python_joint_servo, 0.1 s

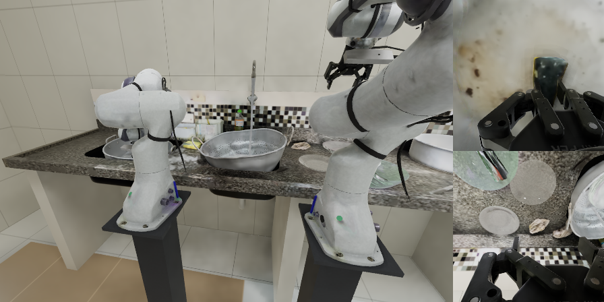R joints -4 -62 -7 -161 -2 125 -8, 345 -358 573, 46 1 -89, 0 100 1, 88. L joints 23 73 20 -72 -22 138 55, 532 747 24, -10 2 -99, 16 99 0, 29. Camera -538 -53 628, 91 17 -37, 18 -98 0
right.servo_j([-0.065, -1.089, -0.124, -2.805, -0.039, 2.188, -0.146])
right.gripper.move(0.088)
left.servo_j([0.407, 1.280, 0.346, -1.254, -0.389, 2.401, 0.968])
left.gripper.move(0.029)

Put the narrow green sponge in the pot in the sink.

left.servo_j([0.406, 1.270, 0.347, -1.270, -0.390, 2.406, 0.973])
left.gripper.move(0.060)
